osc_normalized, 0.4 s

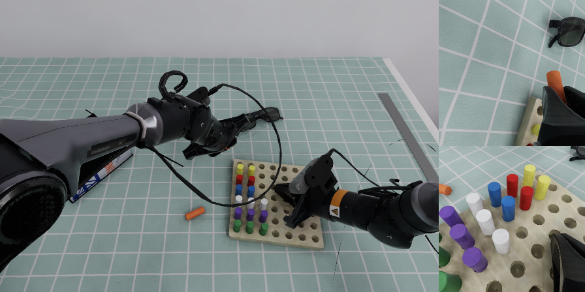R 331 -114 25, 58 60 -55, 71 -70 -1, 0. L 426 2 67, 46 -34 -82, 26 -83 49, 12. Camera 25 32 554, 63 -2 -78, -2 -100 2

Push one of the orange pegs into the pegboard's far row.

[0.004, -0.002, 0.000, 0.000, 0.000, 0.000, 1.00, -0.019, -0.082, 0.048, -0.194, 0.305, 0.292, 1.00]
